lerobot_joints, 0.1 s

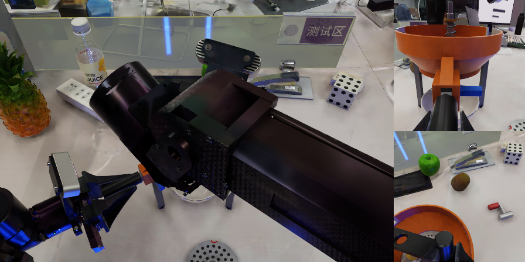R joints 49 108 107 -60 53 61, 388 -63 262, 78 -30 -54, -40 -92 -6, 13. L joints -12 114 31 87 50 -1, 363 87 126, 47 -88 4, -88 -47 -1, 20. Camera 71 -26 604, 65 -1 -76, -1 -100 0
{"right_j1.pos": 49.5, "right_j2.pos": 108.1, "right_j3.pos": 106.9, "right_j4.pos": -60.3, "right_j5.pos": 53.1, "right_j6.pos": 61.0, "right_grip.pos": 15, "left_j1.pos": -11.9, "left_j2.pos": 113.7, "left_j3.pos": 31.4, "left_j4.pos": 87.2, "left_j5.pos": 50.1, "left_j6.pos": -1.3, "left_grip.pos": 23}

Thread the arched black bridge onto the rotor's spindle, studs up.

{"right_j1.pos": 50.3, "right_j2.pos": 109.7, "right_j3.pos": 108.0, "right_j4.pos": -60.0, "right_j5.pos": 56.3, "right_j6.pos": 62.7, "right_grip.pos": 0, "left_j1.pos": -11.9, "left_j2.pos": 113.7, "left_j3.pos": 31.4, "left_j4.pos": 87.2, "left_j5.pos": 50.1, "left_j6.pos": -1.3, "left_grip.pos": 0}
